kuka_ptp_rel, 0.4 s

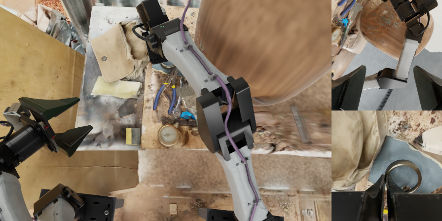R joints 32 142 122 -45 7 11, 473 55 35, 43 13 -90, 34 -94 2, 3. L joints 47 47 36 -54 68 -53, 204 202 227, 78 -52 -33, 50 21 84, 78. Camera 55 1 778, 32 2 -95, 11 -99 1

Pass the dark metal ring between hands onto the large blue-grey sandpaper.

R: PTP_REL {A1 -0.03, A2 -0.17, A3 -0.48, A4 0.40, A5 -0.01, A6 0.01}
R: GRIP(0.0)
L: GRIP(78.3)
